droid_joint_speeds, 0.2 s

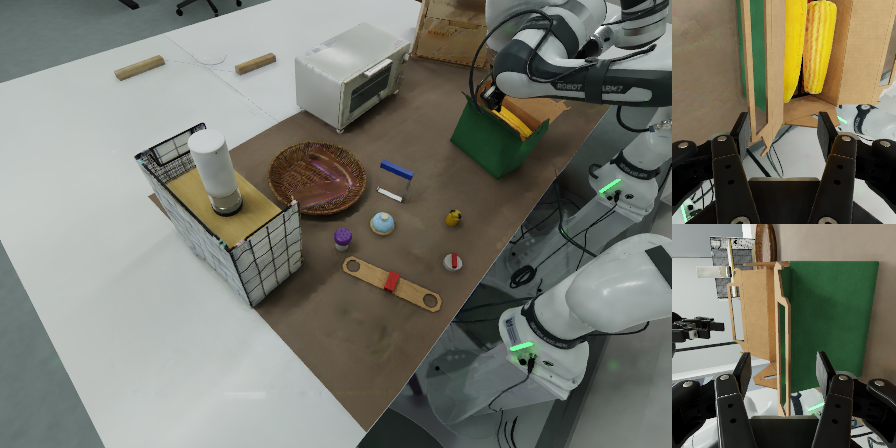R joints 26 -35 -32 -160 67 123 -31, 381 -200 206, 21 92 -34, -9 -33 -94, 56. L joints -17 -20 0 -126 -37 104 7, 397 123 267, -15 -54 -83, -18 -81 56, 56. Camera 241 956 716, 35 -45 -82, -73 -68 6

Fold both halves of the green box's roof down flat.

[-0.01, 0.00, 0.01, 0.00, 0.01, 0.00, -0.01, 0.36, 0.00, -0.01, -0.01, 0.00, 0.01, 0.01, -0.01, 0.36]
